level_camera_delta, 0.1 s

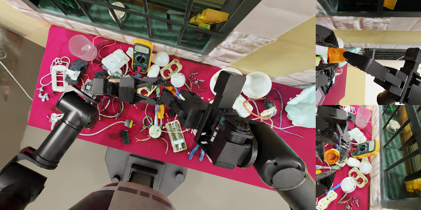R 39 544 41, -37 80 48, 90 44 -4, 56. L 31 565 40, 100 -7 -5, -5 -1 -100, 31. Camera 760, -2 100 0, 100 2 0

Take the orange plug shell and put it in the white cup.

R498502500499499500459 L500500500500500500469
